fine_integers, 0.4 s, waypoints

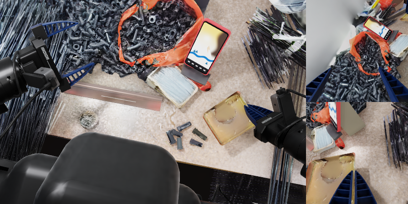R 307 -296 61, 43 58 -69, 60 -75 -26, 4. L 349 157 214, 65 -73 -21, -66 -41 -63, 102. Camera 122 -65 1032, 15 3 -99, 20 -98 0
30660,-29603,6072,-24156,-6987,-8575,431,34911,15684,21405,17048,-16630,19173,10220

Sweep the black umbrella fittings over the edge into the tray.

27944,-23636,6566,-24893,-5261,-8602,0,32836,12212,20316,14597,-18660,19479,10220
